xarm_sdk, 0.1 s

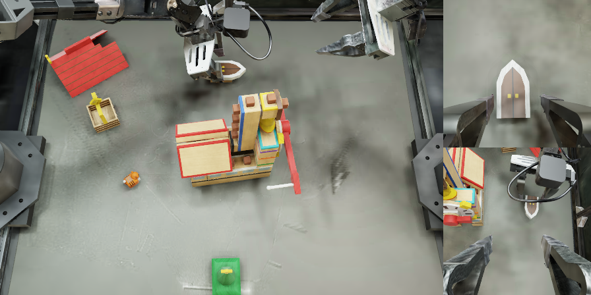R 188 -151 244, 6 65 -76, 98 9 15, 54. L 248 19 57, 0 -45 -89, -100 1 -1, 54. Camera -267 12 839, 38 0 -92, 1 -100 0
right.set_servo_cartesian([187.5, -150.7, 244.3, 168.6, -39.6, 102.4])
right.set_gripper_position(836)
left.set_servo_cartesian([247.9, 18.8, 57.1, -179.6, -27.0, -90.6])
left.set_gripper_position(842)

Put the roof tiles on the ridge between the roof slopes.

right.set_servo_cartesian([193.1, -143.8, 238.4, 169.5, -39.2, 101.7])
right.set_gripper_position(848)
left.set_servo_cartesian([251.2, 29.5, 70.5, -179.7, -26.9, -89.3])
left.set_gripper_position(850)
